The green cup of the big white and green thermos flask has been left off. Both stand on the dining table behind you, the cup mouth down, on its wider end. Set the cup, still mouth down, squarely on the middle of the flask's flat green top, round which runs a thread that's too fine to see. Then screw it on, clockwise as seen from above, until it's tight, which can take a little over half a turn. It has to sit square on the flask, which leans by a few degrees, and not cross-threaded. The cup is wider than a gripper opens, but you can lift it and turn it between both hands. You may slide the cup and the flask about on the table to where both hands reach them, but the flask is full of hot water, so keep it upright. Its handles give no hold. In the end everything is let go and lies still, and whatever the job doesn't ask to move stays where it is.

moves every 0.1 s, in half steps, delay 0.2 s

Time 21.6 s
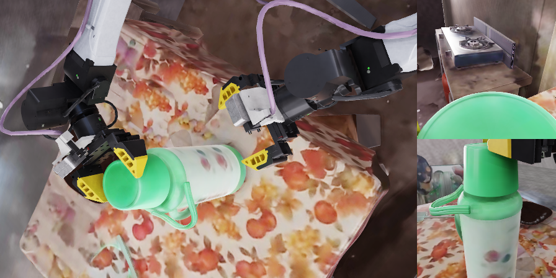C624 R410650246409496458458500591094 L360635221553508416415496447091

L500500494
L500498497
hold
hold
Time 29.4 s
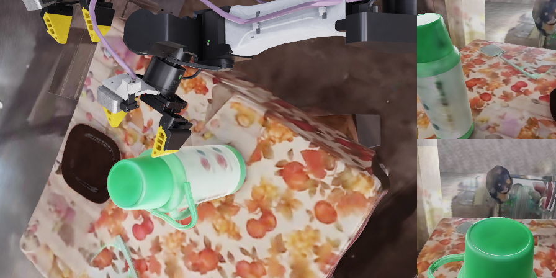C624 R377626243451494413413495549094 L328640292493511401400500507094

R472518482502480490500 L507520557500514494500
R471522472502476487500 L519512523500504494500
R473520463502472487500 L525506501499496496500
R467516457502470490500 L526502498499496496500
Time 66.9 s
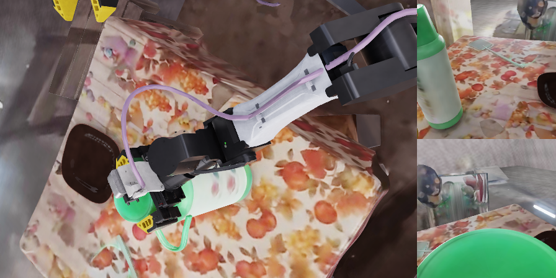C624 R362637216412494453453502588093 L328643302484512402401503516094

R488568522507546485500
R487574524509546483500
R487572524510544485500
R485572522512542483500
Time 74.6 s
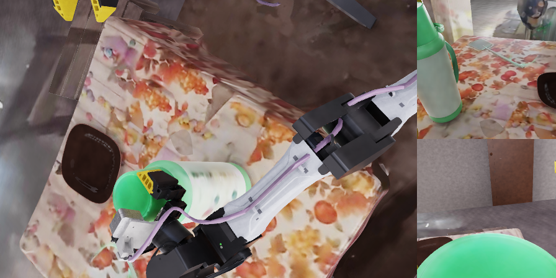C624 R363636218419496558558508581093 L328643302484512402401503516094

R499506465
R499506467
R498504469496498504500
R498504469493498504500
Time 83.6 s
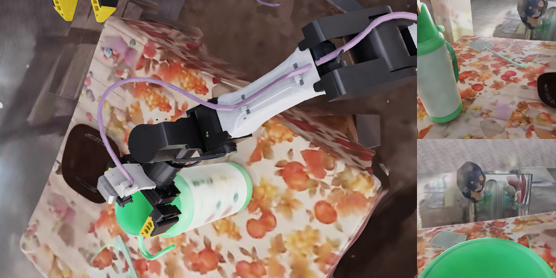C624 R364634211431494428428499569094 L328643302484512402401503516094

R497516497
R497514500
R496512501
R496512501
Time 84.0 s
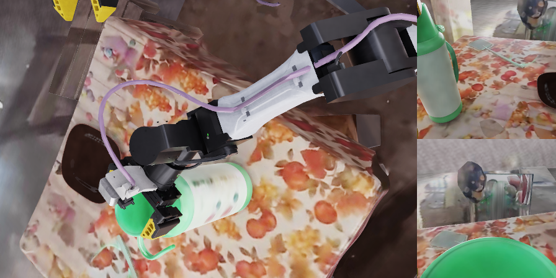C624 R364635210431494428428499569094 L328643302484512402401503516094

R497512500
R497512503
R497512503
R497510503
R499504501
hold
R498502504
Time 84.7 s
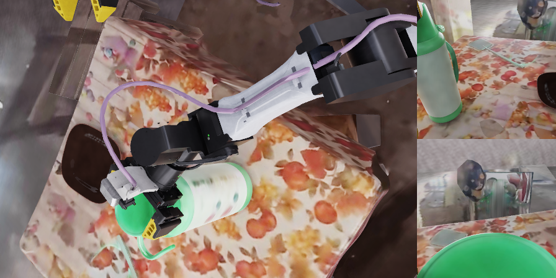C624 R364636209431495428428499569094 L328643302484512402401503516094

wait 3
R501500499500500500494
R501500499500500500494
R500500500500500500490
R501500501500500500494
R501500501500500500494
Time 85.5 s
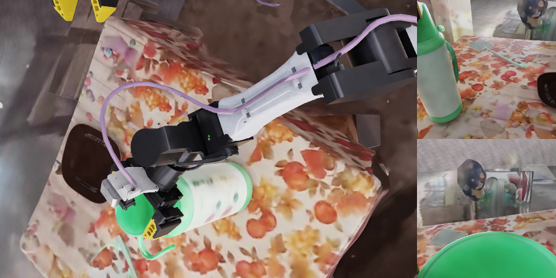C624 R364636209431496428428500569092 L328643302484512402401503516094

R500510500501500499494
R497522500502500496504
R494534500503500492500
R493544498504500490500
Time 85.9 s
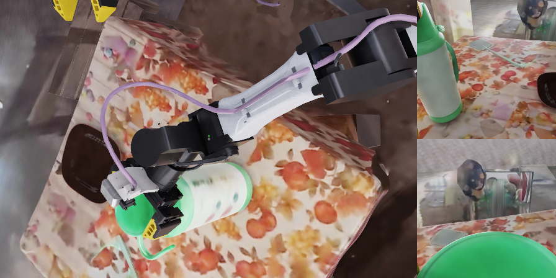C624 R364636209431495428428499569092 L328643302484512402401503516094

R489550503505510487500
R483558505505522485500
R478564512506534483500
R473570521508542479500
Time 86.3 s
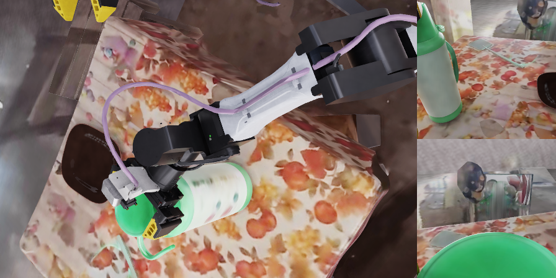C624 R364636209430494429428499570092 L328643302484512402401503516094

R475570521508542479500
R477568522509540478500
R481568521510538479500
R481568521510538479500
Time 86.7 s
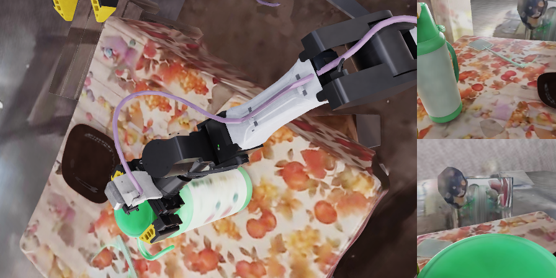C624 R363636209421491439439501579092 L328643302484512402401503516094

R484558518509528480500
R487548515509520483500
R494532511509508486500
R498516507507504490500
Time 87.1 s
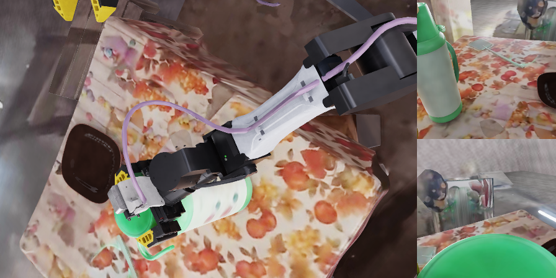C624 R363636209414491450449502586092 L328643302484512402401503516094

R501508504507500490500
R504498504507496493500
R504498504507496493500
R504498504506496494500
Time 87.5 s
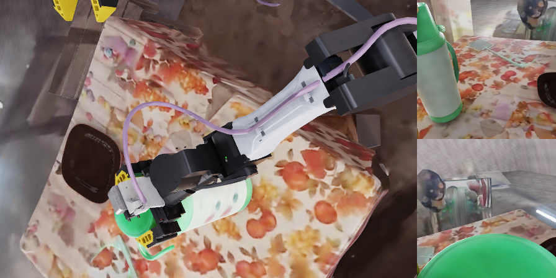C624 R363636209414492450450502587092 L328643302484512402401503516094

R504498504506498494500
R504498504506498494500
R504498504506498494500
R504498504506496494500
R504498504504498496500
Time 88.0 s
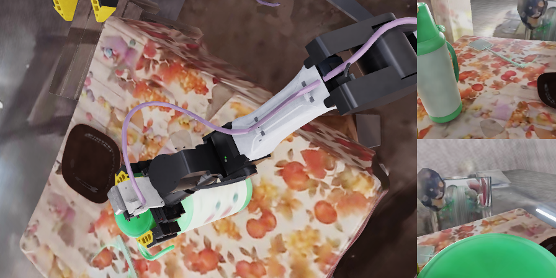C624 R363636209414492450450502587092 L328643302484512402401503516094

R501498504
R500498503
hold
hold
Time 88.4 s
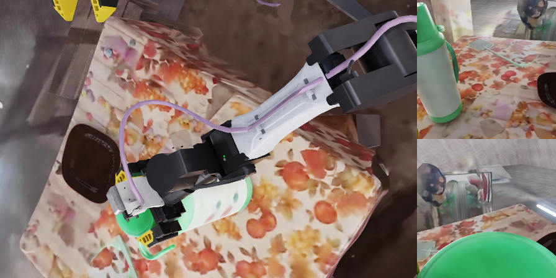C624 R364636209414495450450501586092 L328643302484512402401503516094

hold
hold
R500496503
hold
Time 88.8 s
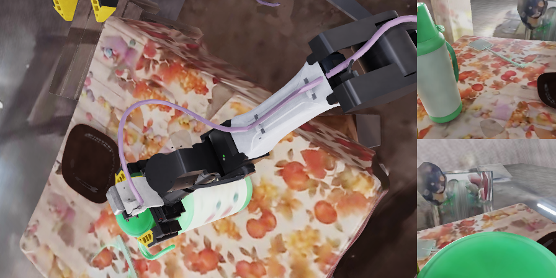C624 R364636209414496449449501586092 L328643302484512402401503516094

hold
hold
R500498500500500500514
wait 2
R500488500
R500486500496500504500
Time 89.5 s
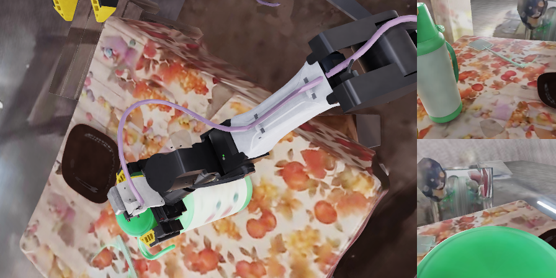C624 R363637209414498449449500586094 L328643302484512402401503516094

R500486500496500504500
R500486500496500504500
R500486500496500504500
R500486500496500504500
R500486500496500504500
R500486500496500504500
R500486500496500504500
R500488500
R500488500
R500492500
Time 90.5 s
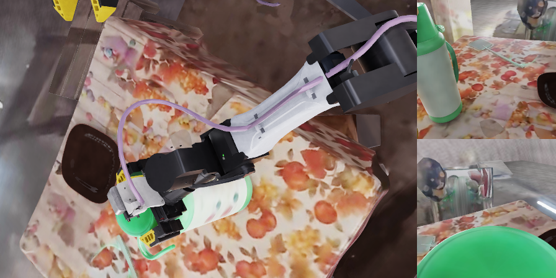C624 R363637209414497449449500586094 L328643302484512402401503516094

R500496500
hold
hold
hold
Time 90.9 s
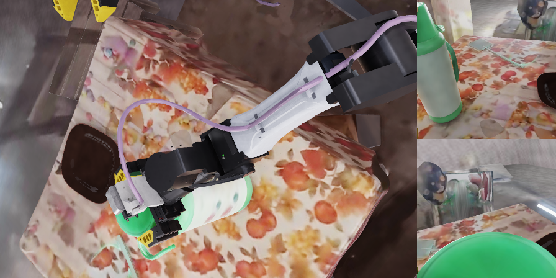C624 R363636210414495449449500586094 L328643302484512402401503516094

R501500499500500500494
R500500500500500500494
R500500500500500500491
R500500500500500500494
R500500500500500500494
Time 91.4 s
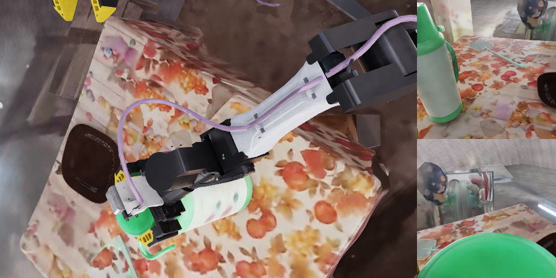C624 R364636209414495449449501586092 L328643302484512402401503516094

R497510500501500499504
R497520500502500496500
R496528498503500494500
R494538500503500492500
R494538500503508492500
R494536500503516492500
R493538501503522492500
R491538503503528492500
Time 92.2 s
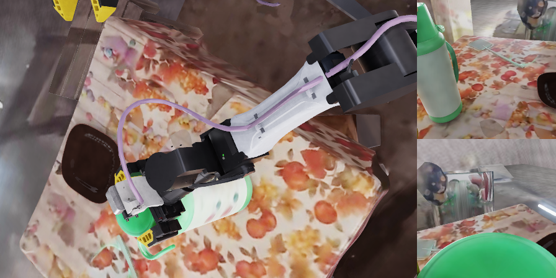C624 R363636209414495450450501586092 L328643302484512402401503516094

R490536507503530492500
R491538508503532492500
R487548512504538490500
R485560517506542489500
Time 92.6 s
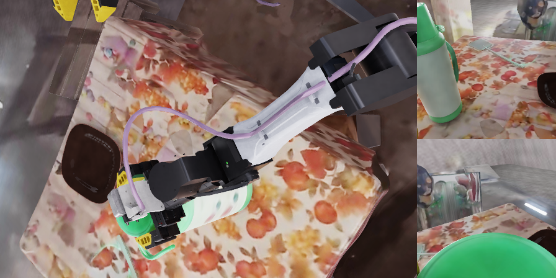C624 R363636210409495458458501591092 L328643302484512402401503516094

R484564521506546486500
R482570525507550485500
R485570522509548483500
R487572521510546482500
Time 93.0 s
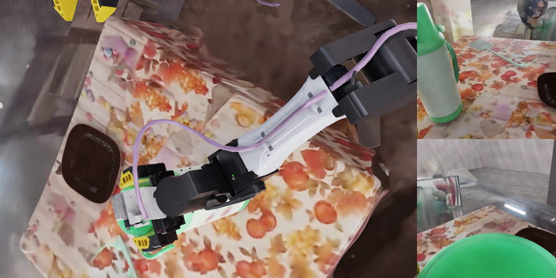C624 R363636210404494473473502596092 L328643302484512402401503516094

R490570518510544482500
R493570515510544482500
R493560513509534483500
R494550511509524486500
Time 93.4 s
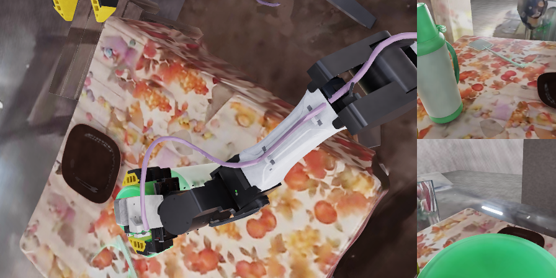C624 R363636211401493491491504599092 L328643302484512402401503516094

R497534506507512487500
R499518501506506492500
R501508499504504493500
R503496497504500496500
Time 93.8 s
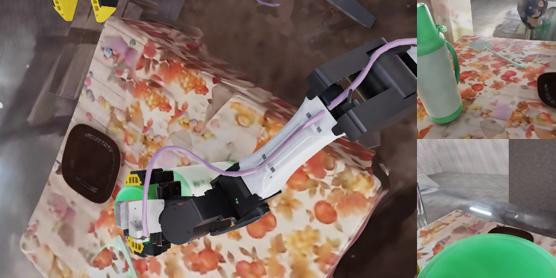C624 R363636211400493496496504600092 L328643302484512402401503516094

R503498497
R503498497
R503498497
R503498497
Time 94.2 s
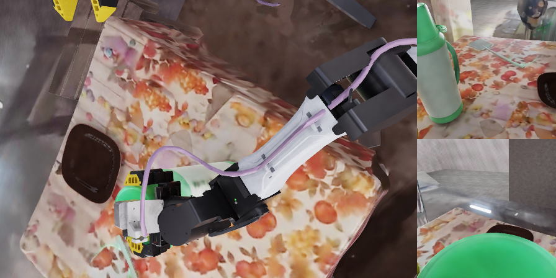C624 R363636211400495496496504600092 L328643302484512402401503516094

R503498497
R503498497
R503498497
R503498497
R503498497
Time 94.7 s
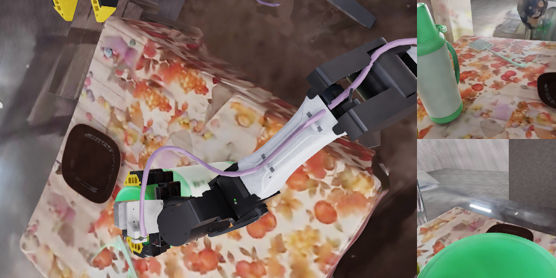C624 R362636211400495496496504600092 L328643302484512402401503516094

R503498497
hold
hold
hold
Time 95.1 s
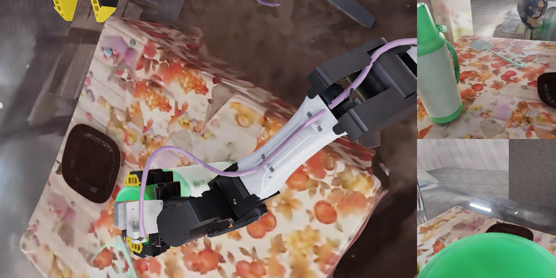C624 R362636211400496496496504600092 L328643302484512402401503516094

R498496504501502501514
R497496508
R497498506
R499504501
R500506500
R500506500494498500500
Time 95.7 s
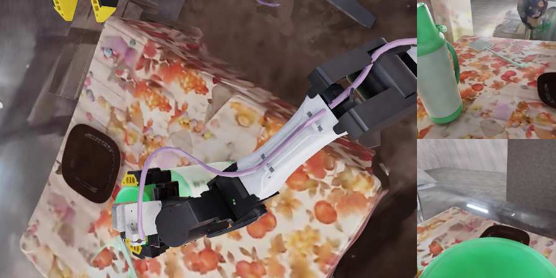C624 R363635211400495497496501600093 L328643302484512402401503516094

R500506500493498498500
R500506500493498498500
R500506500493498498500
R500506500
R500506500
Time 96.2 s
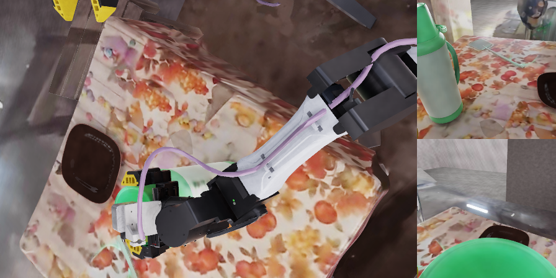C624 R363635211400495497497501600093 L328643302484512402401503516094

R500506500
R499506499
R499506499
R499506499
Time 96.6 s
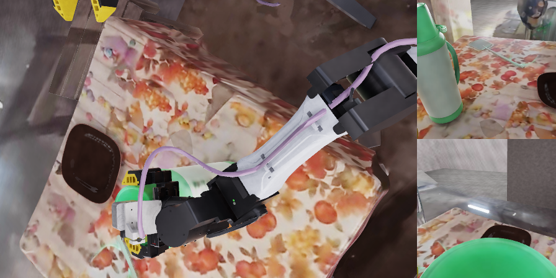C624 R363635211400495497497503600093 L328643302484512402401503516094

R499512499
R499516499
R499516499
R499510499
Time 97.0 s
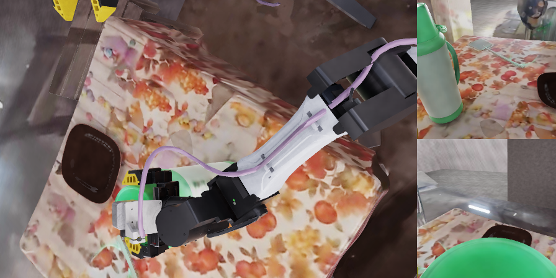C624 R363635211400495497496504600093 L328643302484512402401503516094

R499504499
R499504499
R499504499
R499504499
R499504499
R499504499
R500504500
hold
R500504500
R500504500
hold
R500504500501500499494
R500504500501500499494
R500502500501500499490
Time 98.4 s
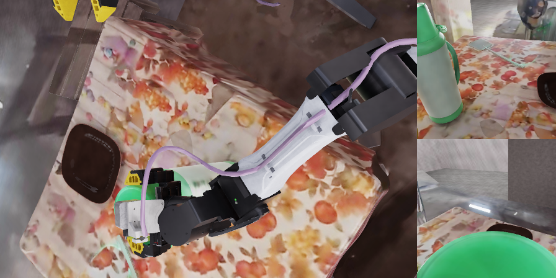C624 R363636211400495496496504600093 L328643302484512402401503516094

R500502500501500499494
R500502500501500499494
R497512500503500497494
R496522498504500496504
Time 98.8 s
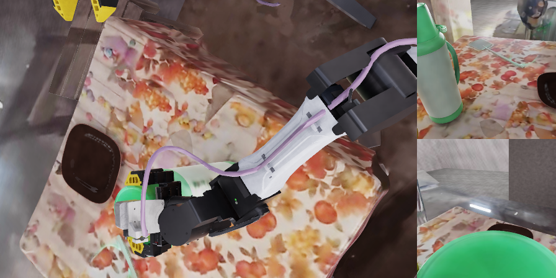C624 R363636211400495496496504600092 L328643302484512402401503516094

R494532497507500493500
R494542497507502490500
R493550504509514489500
R493556510507526487500
R493562515509538486500
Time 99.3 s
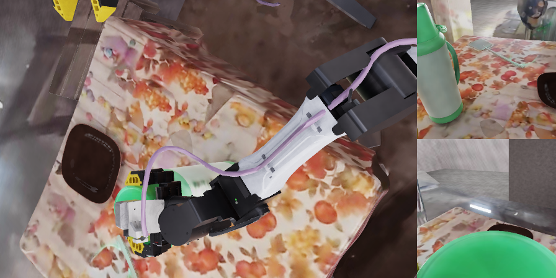C624 R363636211400495496496504600092 L328643302484512402401503516094

R492568524510550485500
R492568518510550485500
R497568511510548485500
R498558504510534485500
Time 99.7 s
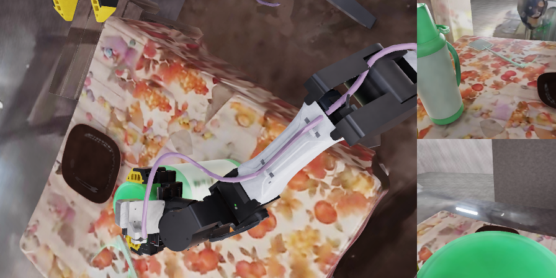C624 R362636214401494511511505599092 L328643302484512402401503516094

R500548497509522486500
R502532487506508489500
R502514479504502493500
R502504476503498494500
